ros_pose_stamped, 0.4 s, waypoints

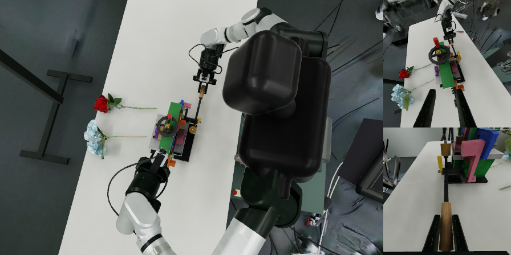R 241 -227 64, 1 86 -52, 100 -1 0, 20. L 333 175 335, -5 -72 -70, -96 22 -17, 36. Camera 198 234 1250, 5 -22 -97, -98 -22 0
right_pose: {position: {x: 0.2413, y: -0.2270, z: 0.0644}, orientation: {x: -0.619, y: -0.613, z: -0.349, w: 0.347}}
right_gripper: {position: 0.0200}
left_pose: {position: {x: 0.3332, y: 0.1749, z: 0.3354}, orientation: {x: 0.546, y: -0.741, z: 0.299, w: 0.251}}
left_gripper: {position: 0.0357}

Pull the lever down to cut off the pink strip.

right_pose: {position: {x: 0.2406, y: -0.2247, z: 0.0808}, orientation: {x: -0.632, y: -0.628, z: -0.322, w: 0.320}}
right_gripper: {position: 0.0000}
left_pose: {position: {x: 0.3331, y: 0.1748, z: 0.3353}, orientation: {x: 0.547, y: -0.741, z: 0.299, w: 0.252}}
left_gripper: {position: 0.0360}
